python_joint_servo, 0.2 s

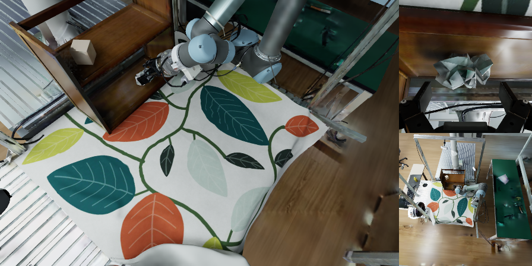R joints -19 -97 140 -156 -131 -122, 366 -248 67, 8 -72 -69, 99 11 0, 87. Camera 774 312 756, -41 -26 -87, -61 79 5
arm.servo_j([-0.338, -1.697, 2.440, -2.730, -2.289, -2.132])
arm.gripper.move(0.087)

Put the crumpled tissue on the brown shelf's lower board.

arm.servo_j([-0.223, -1.840, 2.351, -2.405, -2.330, -1.989])
